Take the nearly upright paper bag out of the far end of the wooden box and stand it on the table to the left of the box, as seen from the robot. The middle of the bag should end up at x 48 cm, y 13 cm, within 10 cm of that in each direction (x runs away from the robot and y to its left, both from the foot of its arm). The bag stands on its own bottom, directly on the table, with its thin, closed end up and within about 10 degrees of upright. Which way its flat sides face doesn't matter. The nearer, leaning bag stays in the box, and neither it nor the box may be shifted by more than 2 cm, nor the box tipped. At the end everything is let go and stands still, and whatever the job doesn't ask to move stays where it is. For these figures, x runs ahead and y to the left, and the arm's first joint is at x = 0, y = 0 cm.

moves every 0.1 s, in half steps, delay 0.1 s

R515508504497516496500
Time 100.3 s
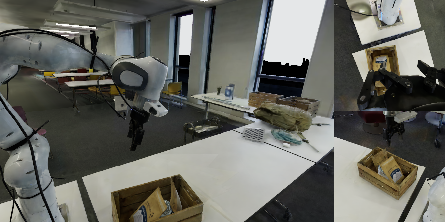C517 R464588414469595505472485595088e370511384

R530518510495532491500
R542526512492546489500
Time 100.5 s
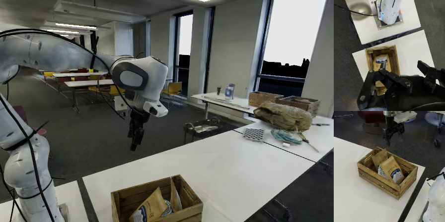C517 R466589414471595506476487596088e370511384

R547530515492552487500
R549532515492554487500
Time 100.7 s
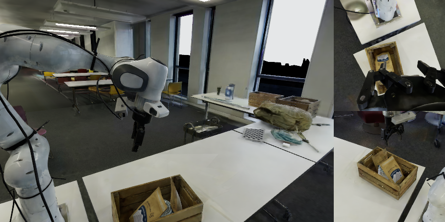C517 R468590415474596506484489598088e371510384

R549532517492556487500
R549532517494558487500
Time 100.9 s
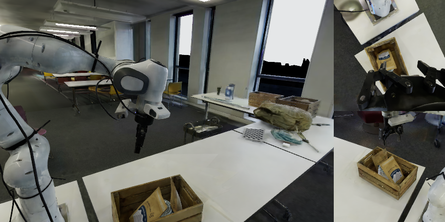C517 R472593416478597507497492600088e371510385

R549530517494558487500
R549530517494558487500
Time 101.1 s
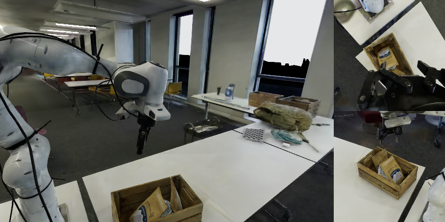C517 R476595417483598508510494599088e372510386

R549532515494558487500
R547532515494558487500
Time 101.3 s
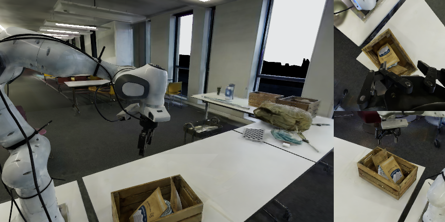C517 R480597418488599508524495597088e372510387

R547534515492558487500
R547534513492558487500
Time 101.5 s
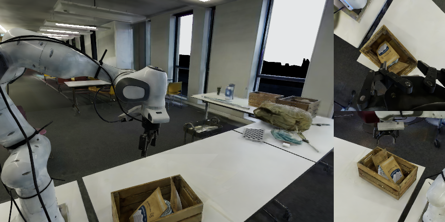C517 R483599419493599507537496593088e373510388

R548534511492556487500
R550536507490556487500
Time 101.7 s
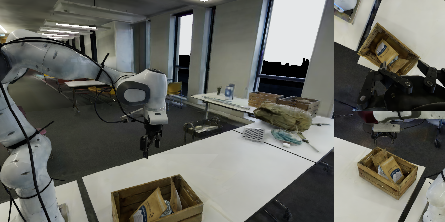C517 R488602421498600507552495585088e374510389

R549536503490556485500
R549538501488556486500
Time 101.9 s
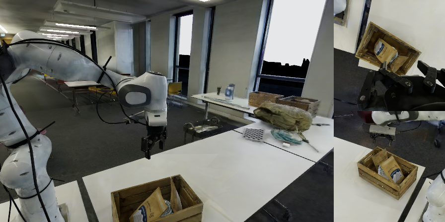C517 R490604422501600505561495579088e376510390

R549538501488556486500
R547540501490556485500
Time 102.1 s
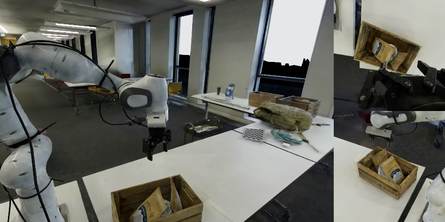C517 R494607423505600502571495570088e378509392

R549540501490556485500
R546542499490556485500
